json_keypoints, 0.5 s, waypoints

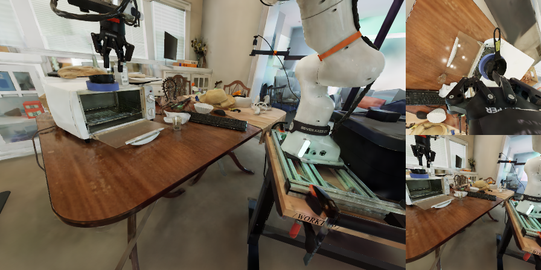R 754 195 285, 18 3 -98, 96 20 19, 49. Camera 263 657 310, 24 -87 -43, -95 -30 7
{"arm": {"points": [732.0, 191.5, 402.8, 720.9, 188.4, 278.5, 787.3, 202.3, 291.4]}}

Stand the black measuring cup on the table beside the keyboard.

{"arm": {"points": [749.3, 192.8, 373.3, 737.0, 189.9, 249.1, 803.3, 203.6, 261.3]}}
